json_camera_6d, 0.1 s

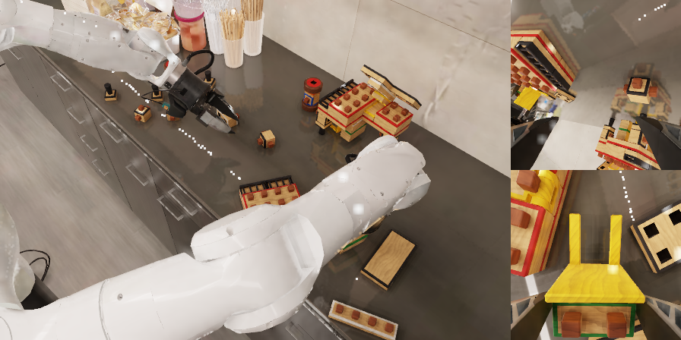R 193 134 859, -8 51 86, 87 -38 31, 63. L -54 -111 989, 76 59 27, 7 -49 87, 74. Camera 807, 0 -63 -78
{"right": {"position": [0.193, 0.134, 0.859], "rotation": [-0.480, -0.773, 0.414, 0.873, -0.377, 0.308], "gripper": 0.063}, "left": {"position": [-0.054, -0.111, 0.989], "rotation": [-0.649, 0.638, 0.414, 0.070, -0.492, 0.868], "gripper": 0.074}}

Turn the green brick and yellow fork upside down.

{"right": {"position": [0.190, 0.145, 0.869], "rotation": [-0.477, -0.762, 0.437, 0.876, -0.370, 0.310], "gripper": 0.022}, "left": {"position": [-0.060, -0.119, 1.002], "rotation": [-0.692, 0.624, 0.362, -0.015, -0.514, 0.858], "gripper": 0.075}}
